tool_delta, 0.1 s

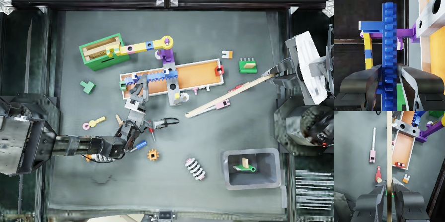R 253 505 124, -40 91 8, -40 -25 88, 8. L -72 625 148, 36 1 93, -1 100 0, 21. Camera 717, 0 100 7, 100 0 0

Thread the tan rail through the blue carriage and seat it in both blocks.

R476512520503496507492 L500500500500500500479
